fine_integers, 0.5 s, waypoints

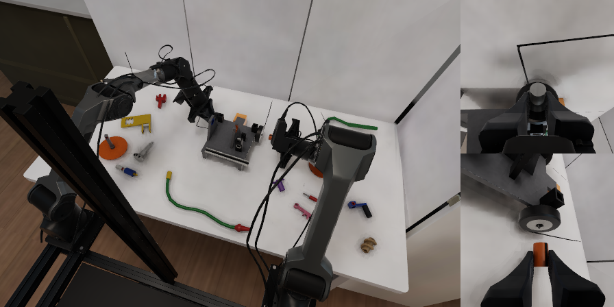R 457 -173 38, 55 65 -53, 74 -7 67, 20. L 481 70 43, 0 -46 -89, 100 -7 4, 20. Camera -159 -195 799, 55 16 -82, 29 -96 0
45691,-17258,3819,17057,21302,15088,1969,48078,7047,4304,20217,18619,-4558,1970

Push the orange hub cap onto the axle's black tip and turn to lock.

45690,-17260,3824,17078,21294,15091,0,47969,7129,4047,19504,16619,-1604,0
